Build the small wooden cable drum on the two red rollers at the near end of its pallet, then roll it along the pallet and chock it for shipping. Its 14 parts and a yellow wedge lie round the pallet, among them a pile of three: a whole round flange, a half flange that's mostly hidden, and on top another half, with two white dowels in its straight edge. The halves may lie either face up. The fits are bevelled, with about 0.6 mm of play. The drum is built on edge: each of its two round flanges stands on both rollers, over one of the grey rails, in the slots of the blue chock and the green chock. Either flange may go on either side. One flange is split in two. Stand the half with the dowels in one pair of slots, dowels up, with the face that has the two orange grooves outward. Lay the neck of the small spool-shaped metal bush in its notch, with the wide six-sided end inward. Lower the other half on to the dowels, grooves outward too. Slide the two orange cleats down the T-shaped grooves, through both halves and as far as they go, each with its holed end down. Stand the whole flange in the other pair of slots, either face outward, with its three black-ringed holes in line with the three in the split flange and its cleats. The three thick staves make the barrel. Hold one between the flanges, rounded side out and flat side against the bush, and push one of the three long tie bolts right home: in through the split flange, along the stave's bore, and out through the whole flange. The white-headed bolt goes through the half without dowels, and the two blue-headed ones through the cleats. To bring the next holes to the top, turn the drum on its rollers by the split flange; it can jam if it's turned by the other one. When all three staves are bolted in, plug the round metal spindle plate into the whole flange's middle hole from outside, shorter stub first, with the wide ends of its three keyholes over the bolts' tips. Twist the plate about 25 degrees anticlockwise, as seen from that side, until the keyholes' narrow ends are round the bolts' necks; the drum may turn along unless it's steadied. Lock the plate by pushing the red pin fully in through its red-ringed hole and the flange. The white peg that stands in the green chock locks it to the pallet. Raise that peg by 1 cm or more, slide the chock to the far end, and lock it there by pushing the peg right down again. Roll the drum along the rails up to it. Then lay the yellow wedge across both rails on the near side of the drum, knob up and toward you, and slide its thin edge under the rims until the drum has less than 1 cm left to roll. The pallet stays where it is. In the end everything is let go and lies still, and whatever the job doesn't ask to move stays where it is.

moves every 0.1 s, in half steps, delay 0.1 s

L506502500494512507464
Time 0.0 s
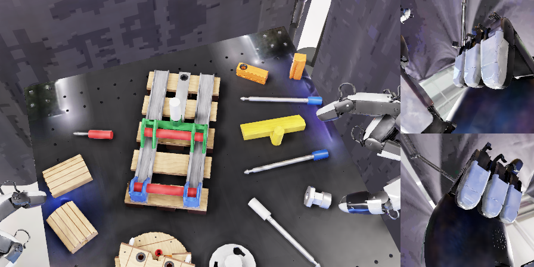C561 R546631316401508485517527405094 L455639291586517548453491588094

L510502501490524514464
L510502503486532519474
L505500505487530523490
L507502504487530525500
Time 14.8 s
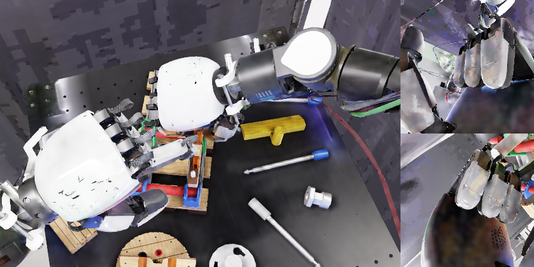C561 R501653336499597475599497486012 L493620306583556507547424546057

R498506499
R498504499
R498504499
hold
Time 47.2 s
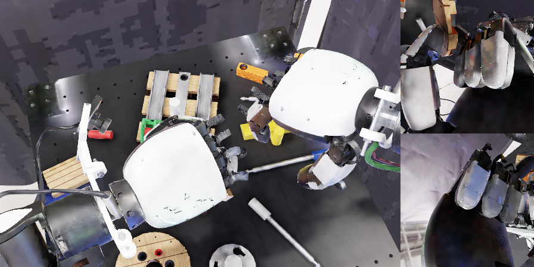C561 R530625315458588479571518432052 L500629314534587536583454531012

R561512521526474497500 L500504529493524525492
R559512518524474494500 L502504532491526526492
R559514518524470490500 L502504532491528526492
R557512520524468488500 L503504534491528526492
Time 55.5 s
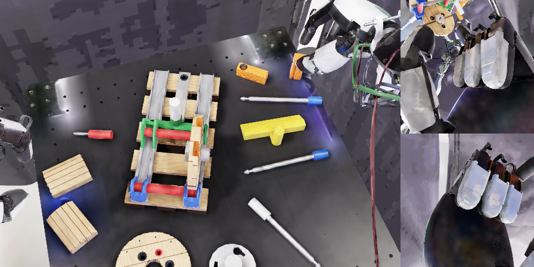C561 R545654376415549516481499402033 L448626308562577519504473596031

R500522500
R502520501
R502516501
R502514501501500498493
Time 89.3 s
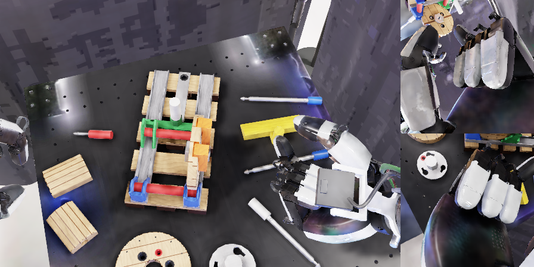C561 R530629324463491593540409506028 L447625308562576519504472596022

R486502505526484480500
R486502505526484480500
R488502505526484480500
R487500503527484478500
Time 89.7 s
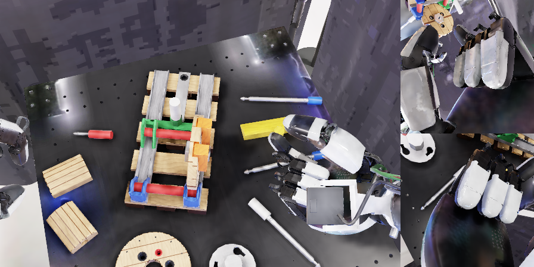C561 R528629324451480585527404493028 L447625308562576519504472596022

R487502503527484478500
R488502505526486480500
R488502505527486478500
R486500505527484478500
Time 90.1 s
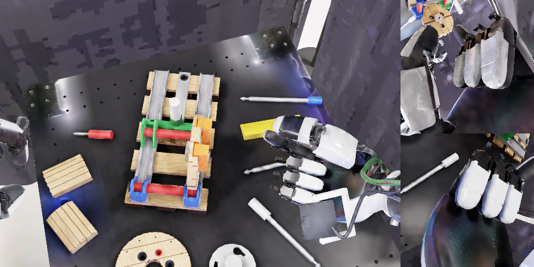C561 R526629324438473573513404476028 L447625308562576519504472596022

R486500505525486478500
R486500505525486478500
R486500505524486480500
R486500505527486478500
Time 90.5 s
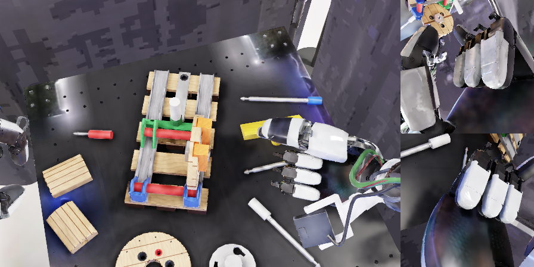C561 R523629325426472560502408460028 L447625308562576519504472596022

R486500505527486476500
R486498505525486476500
R486498505525486478500
R486498506525486478500
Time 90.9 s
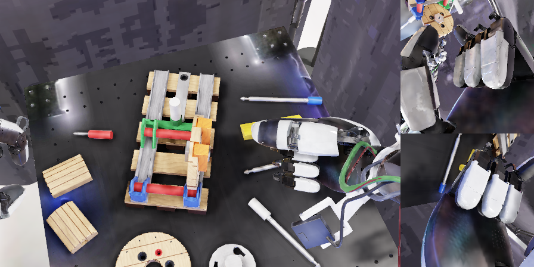C561 R521629325415475547492418443028 L447625308562576519504472596022

R484500504525486476500
R484498504523488477500
R482498503523486475500
R482498503523486475500
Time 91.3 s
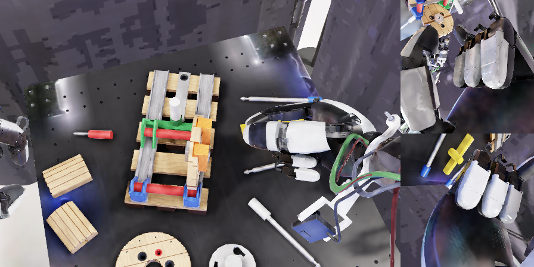C561 R518629325407485533486432428028 L447625308562576519504472596022

R482498503523488475500
R482498503523488475500
R481498501523486475500
R481498501521486475500
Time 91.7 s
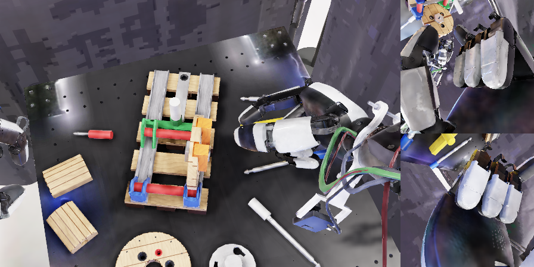C561 R515629326403498522482448416028 L447625308562576519504472596022

R481498503522488473500
R481496503522488473500
R479496500522488473500
R479496500520488472500
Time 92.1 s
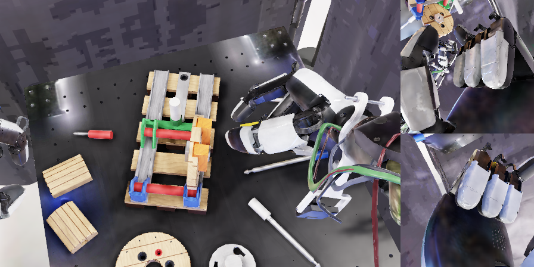C561 R513629326402516514481466408028 L447625308562576519504472596022

R479498500520488472500
R477498502520488472500
R477498500520488472500
R477496500518488472500
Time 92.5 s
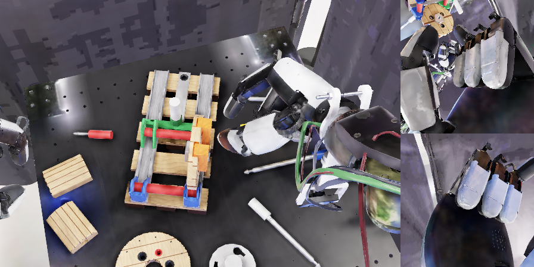C561 R510629327407534510484484403028 L447625308562576519504472596022

R477498500519488470500
R477498500519490470500
R482498497511494484500
R487498496
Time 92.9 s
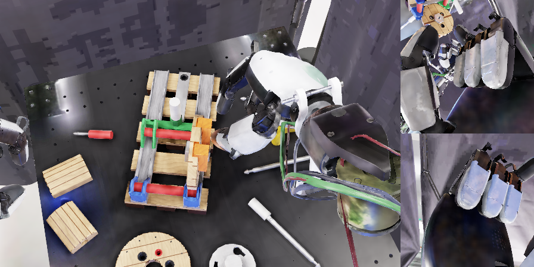C561 R507628327414550509489498401028 L447625308562576519504472596022

R494502498
hold
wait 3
R492516498
R486528498502498499500
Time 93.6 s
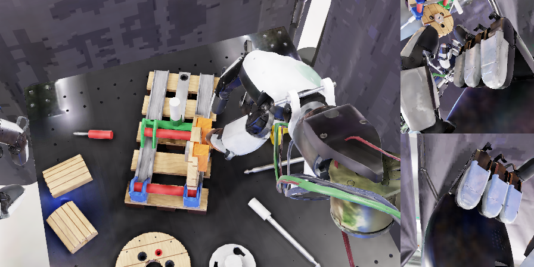C561 R506628328413549510488499401028 L447625308562576519504472596023

R487534496
R489530495
R492524498
R496516499
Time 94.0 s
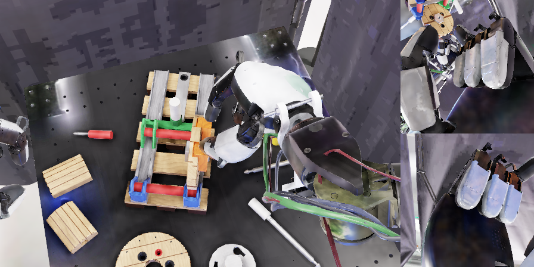C561 R504634327414550509489499401028 L447625308562576519504472596023

R499514498
R499514498
R501514498
R501516496
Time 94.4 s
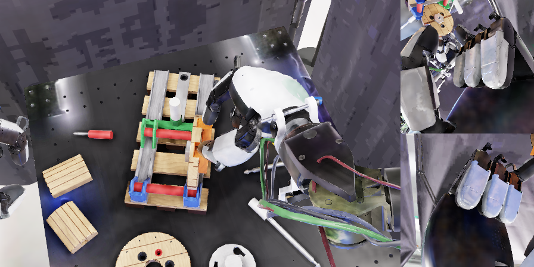C561 R504635327413549509489500401028 L447625308562576519504472596023

R502520494
R502520494
R504514495
R503512497
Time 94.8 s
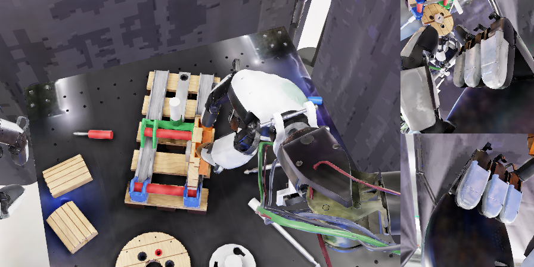C561 R504637327413549509490501401028 L447625308562576519504472596023

R503510497
R503510497
R503510497
R503508497
R503508497
R503506497
R503506497
R503506497
R503506497
R502506499
R502504499
R502504499
R502504499
R502504499
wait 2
R502508499
R502512499
R502516499
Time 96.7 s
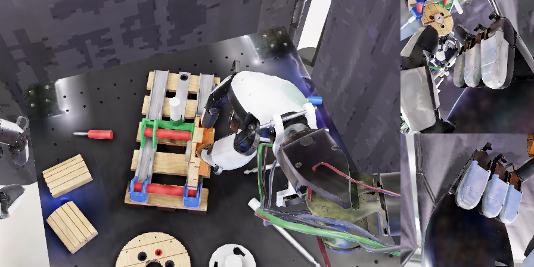C561 R504637327413548510489501401028 L447625308562576519504472596023

R501520496
R506522502486500498500
R509520507475502499500
R509516507477502500500
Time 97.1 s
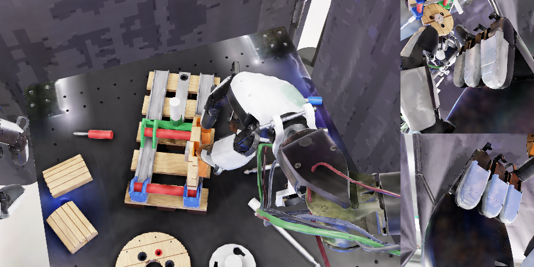C561 R504638328413548507490496401027 L447625308562576519504472596023

R508516502485502500500
R506516500492502498500
R507516498
R505516497
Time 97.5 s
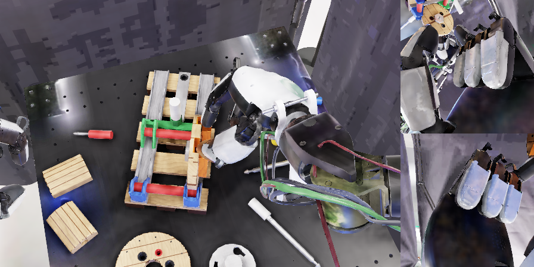C561 R504638328412547505490492401027 L447625308562576519504472596023

R505516497
R507516498
R505516497
R505516497
R505516497
R505516497
R505516497
R505516497
R505516497
R515492498 L515516490501512511528
R525466501 L531534479503524519528
R534470497506488493500 L540542474502530521523
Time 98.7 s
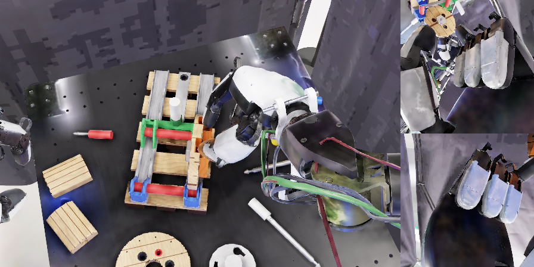C561 R506639327415552502490489401027 L449628306557580517512471595037

R534472503518478495500 L542544474502532521514
R532468511528470495500 L540544476502532521510
R532466511529470493500 L540544476502530521507
R533468509529470493500 L540544474502530521506
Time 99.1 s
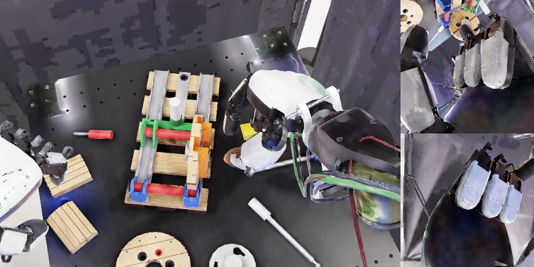C561 R514639325420559493508498400027 L455636302547588508536473589046

R531468509529470493500 L542544474502530521505
R531470509527470493500 L539544473502530523505
R529468508527470493500 L538546475502528523505
R531470507527468493500 L536546475502530523505
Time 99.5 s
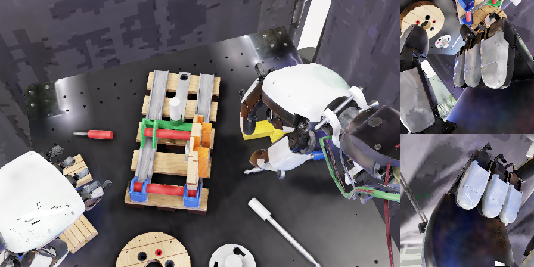C561 R521637325427566485528510404027 L462643297533594503557478579046

R532472505527468491500 L539546473502530523505
R535476508528470489500 L540542476504530524505
R537476510528470489500 L542542476502530521500
R535478510528472489500 L542542476502530521500
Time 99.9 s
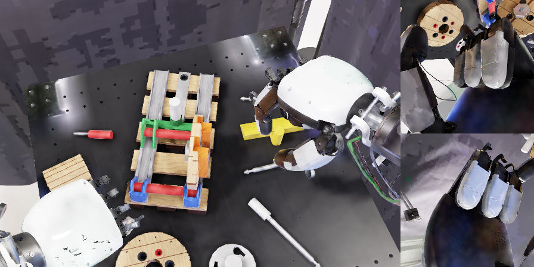C561 R527636323434573480547518414027 L469652292518598499574487566046

R532480511528474489500 L541540478504530524500
R528480510526476489500 L542540476504530524500
R527482507524474488500 L542542476504530522500
R526482509524476490500 L527528485503518513500
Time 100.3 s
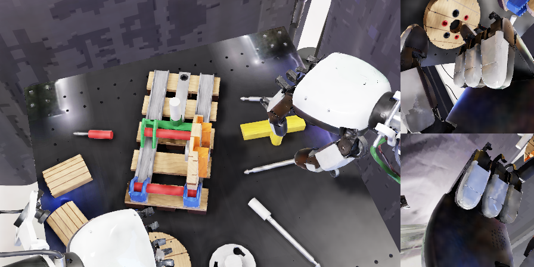C561 R533635323442578479560524424027 L476659288502600500587498550047

R526482509526474489500 L514512494501506504500
R531482509528472487500
R534482505528468487500
R538482504531464486500
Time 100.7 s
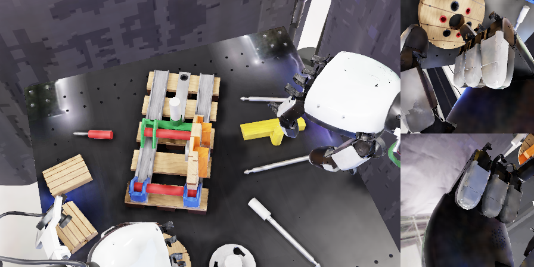C561 R537634323448583479570527434027 L478661287501600500588499547047

R545484502534460482500
R549486501534456480500
R552486498535456479500
R539488500528466483500
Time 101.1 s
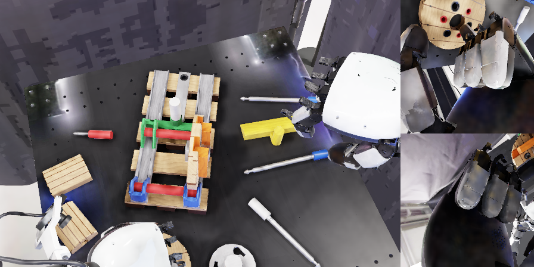C561 R543633322459589482583529453027 L478661287500600500588499547047

R534490499525472486500
R527490501520476489500
R521490500515478492500
R513490504512486495500
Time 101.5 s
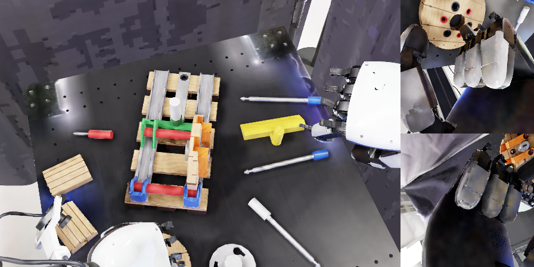C561 R549632322469594487592526470027 L478661287500600500588500547047

R510490501511488497500
R511490499512486495500
R513492499510484494500
R515492500512486495500
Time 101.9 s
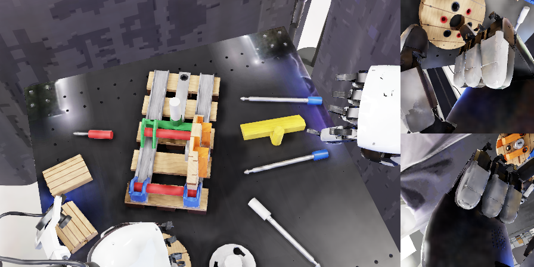C561 R551632321473596489594525478027 L478661287500600500588500547047

R514492502512486495500
R509494498505492495500
R502494501505496497500
R498494501
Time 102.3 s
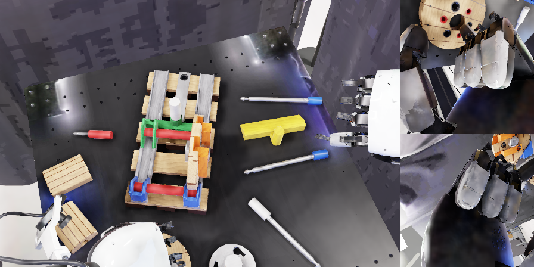C561 R554632321475597492596523483027 L478661287500600500588500547047

R498494501
R496494499
R496494499
R498496501
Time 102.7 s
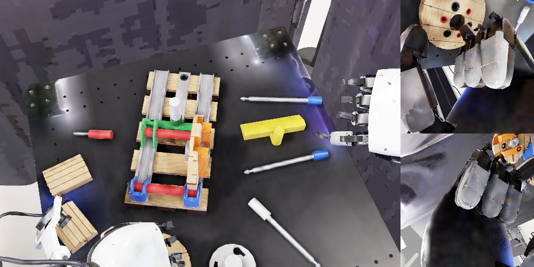C561 R553631321475597493596523484027 L478661287500600500588500547047

hold
hold
hold
L498512499
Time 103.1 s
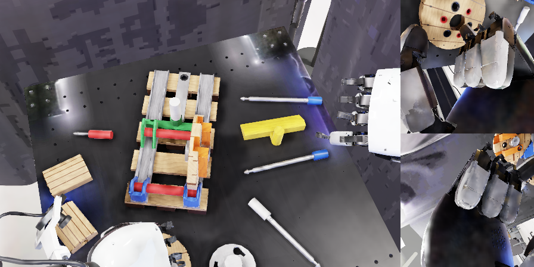C561 R553631321476597493596523485027 L478661287500600500588500547047

L497524497
L497524495
L501522496
L502518499
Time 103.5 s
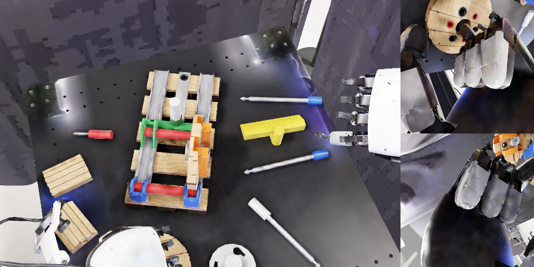C561 R553631321476597493596523485027 L476665287499600501588500548047

L502518499
L502512499
L502512499
L504514501
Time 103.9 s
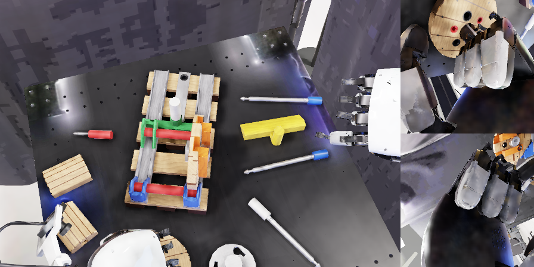C561 R553631321476597493596523485027 L476667286500600501588500548047

L504514499
L505512497496502499460
L503512497498502501460
L507510498499502502464
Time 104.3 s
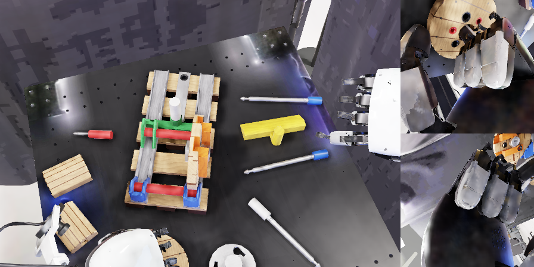C561 R553631321476597493596523485027 L476667287502600500587499549041

L507510498499502502464
L507510498499502502464
L507510498
L507510498
L507510498
L507510498
L507510498
L507510498
L507510498
L507510498
L507510498
L507510498
L507510498
L507510498
L507510498
L505480504491492495490
L502448507482482491490
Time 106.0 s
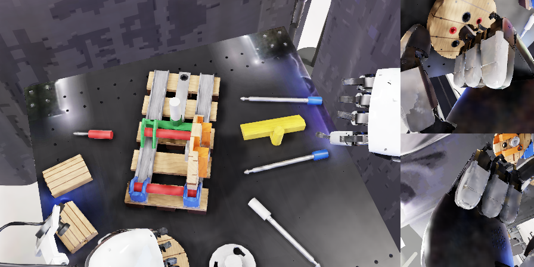C561 R553631321476597493596523485027 L477667286503600496586499551041

L498434516482482489490
L493432525488484490490
L492442523484482489490
L494444523484482489490
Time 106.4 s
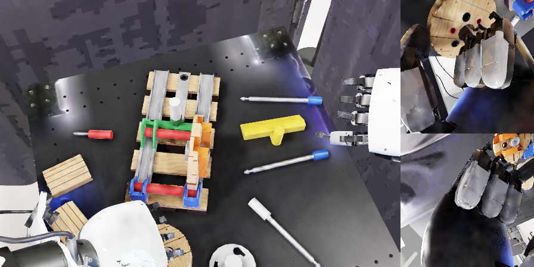C561 R553631321476597493596523485027 L478656288514597480577502563041

L493446527482480491490
L494448529480480488490
L495454534482480489490
L497458532480478488490
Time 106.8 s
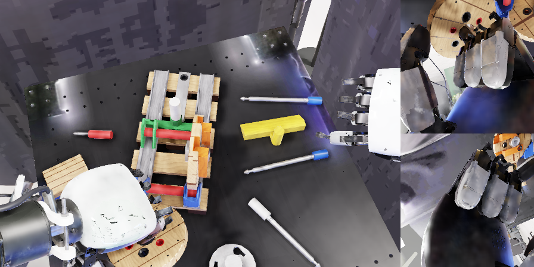C561 R553631321476597493596523485027 L476646292527591468566507575041

L500462531478478488490
L499464533477478487490
L499470535477478487490
L501474535477478487490
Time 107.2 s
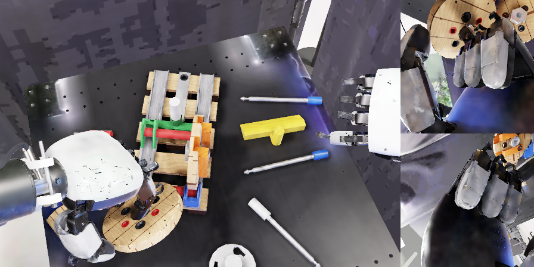C561 R553631321476597493596523485027 L476639297542580458553515583041

L503478536477478485490
L503480536477478485490
L503484534475478485490
L503486534475478487490
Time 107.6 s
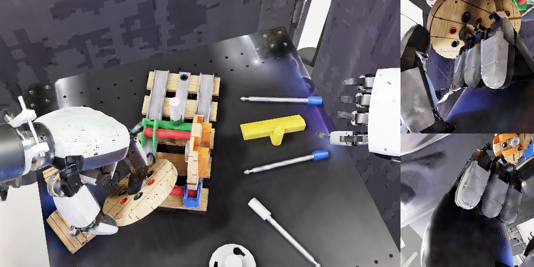C561 R553631321476597493596523485027 L476635303558567454541526588041

L503490534475478487490
L503492534475478487490
L505494533475478485490
L505496533475476485490
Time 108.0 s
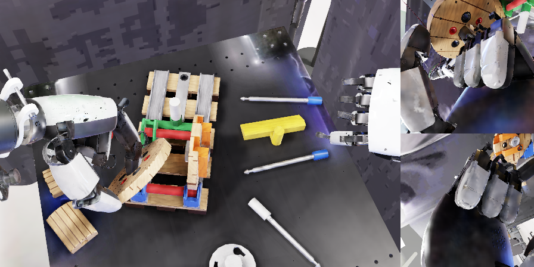C561 R553631321476597493596523485027 L476634309572552454529538588041

L506498531473476484490
L504500530473476484490
L504502530473478484490
L505504528473478484490
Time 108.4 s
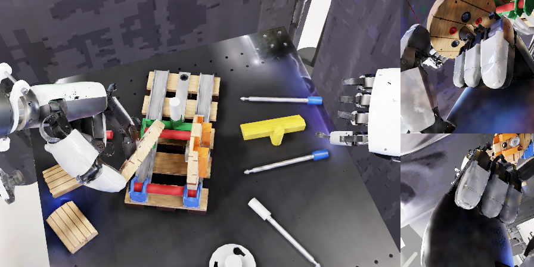C561 R553631321476597493596523485027 L476634315584536459518552583041

L507504527473476484490
L508504525473476484490
L506506522475476485490
L504506522473476484490
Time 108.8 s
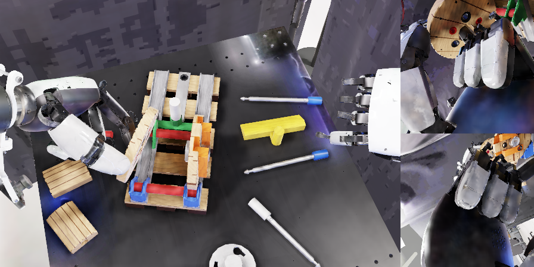C561 R553631321476597493596523485027 L477634320593520470510566575041

L503506518473476484490
L503506518473478484490
L505506514475478485490
L505508514473476484490
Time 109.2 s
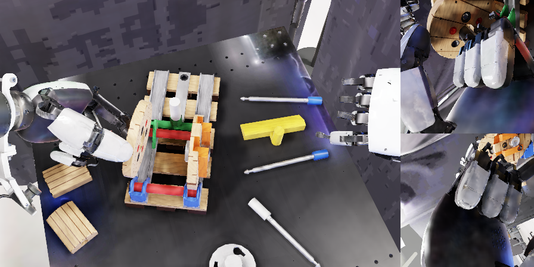C561 R553631321476597493596523485027 L477636323599505485506578563041

L504510507484486489490
L501514502497496497490
L501512502
L503510503
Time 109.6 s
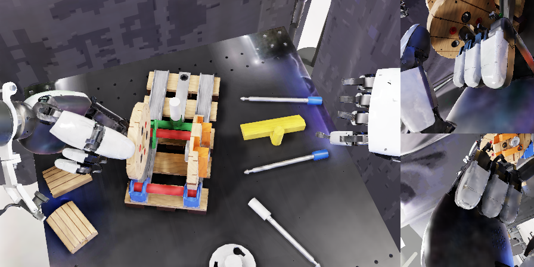C561 R553631321476597493596523485027 L477639324599501490505582557041

L503504505
L503500503
L501498502
hold
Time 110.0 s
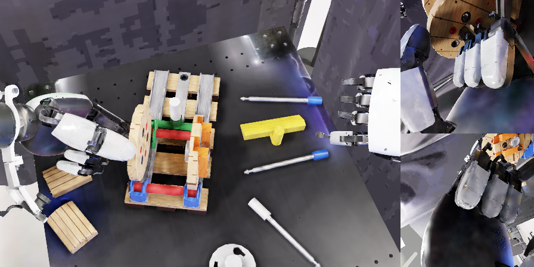C561 R553631321476597493596523485027 L477640324599501490505582557041

L502496501
L504496501
L502496501
hold
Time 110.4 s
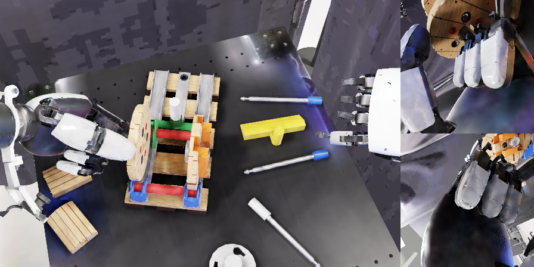C561 R553631321476597493596523485027 L477639324600500490505582558041

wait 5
L502506501502500501490
L502512499
L501516498
L498518499502498501490
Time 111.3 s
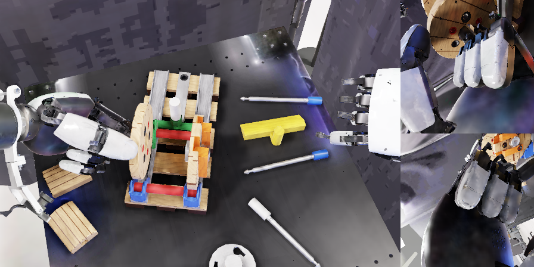C561 R553631321476597493596523485027 L478640324600500490506581558041

L498514501
L498514501
L498516499
L501512498
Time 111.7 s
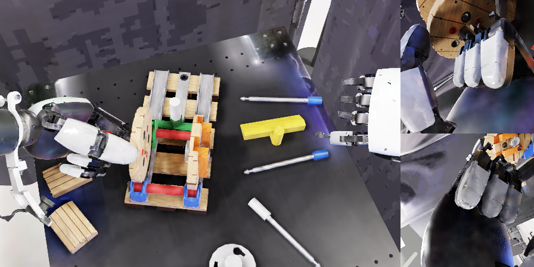C561 R553631321476597493596523485027 L477643324600500491505580559041

L500508500
L501506498
L501506498
L501506498
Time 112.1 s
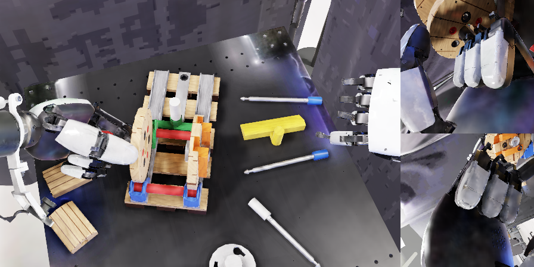C561 R553631321476597493596523485027 L477643325600500492505580559041

L499506498
L499504498
L501504498
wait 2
R484502500488512505500 L500502500498502499516
R465504501479524509500 L500502500498502499516
